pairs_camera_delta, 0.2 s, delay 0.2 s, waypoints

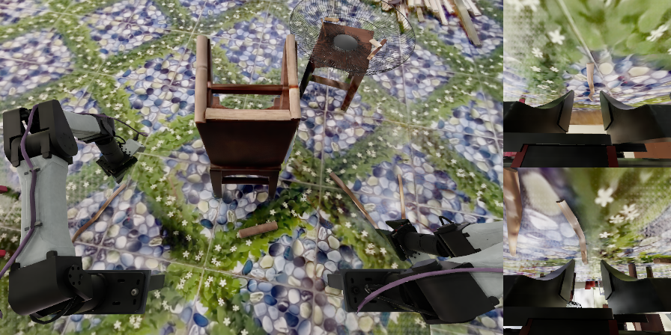R 482 220 820, -20 16 97, -85 46 -25, 49. L -526 34 872, -15 55 82, 81 54 -21, 49. Camera 899, 2 -40 -92

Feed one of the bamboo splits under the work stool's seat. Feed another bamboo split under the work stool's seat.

R: position x=+6 y=+2 z=+27 rotation rx=+0.7 ry=+1.0 rz=-0.6 grip=-1 | L: position x=-3 y=+22 z=+30 rotation rx=-1.4 ry=+0.7 rz=+0.0 grip=-1
